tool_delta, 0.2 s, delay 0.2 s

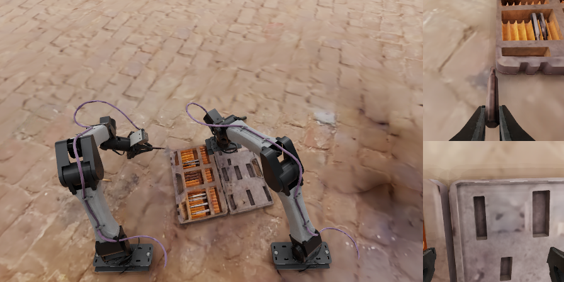R 46 863 541, 2 96 27, 98 -7 20, 90. L -275 850 535, 77 60 22, 24 4 -97, 11. Camera 933, 0 83 56, 100 0 0

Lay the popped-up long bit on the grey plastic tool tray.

R509559457509507497500 L454526509487504501495
